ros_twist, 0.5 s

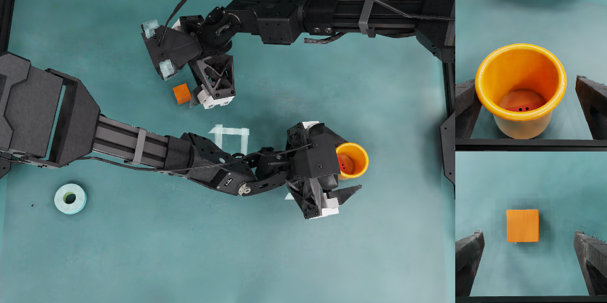R 118 77 38, -17 43 -89, 92 39 1, 67. L -28 -201 45, 16 -90 -40, -98 -17 0, 67. Camera -178 10 779, 23 -1 -97, 1 -100 1

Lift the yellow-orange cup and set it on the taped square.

right_twist: {linear: {x: -0.003, y: 0.002, z: -0.004}, angular: {x: 0.00, y: 0.00, z: 0.00}}
right_gripper: {position: 0.067}
left_twist: {linear: {x: 0.001, y: 0.001, z: 0.001}, angular: {x: 0.00, y: 0.00, z: 0.00}}
left_gripper: {position: 0.067}
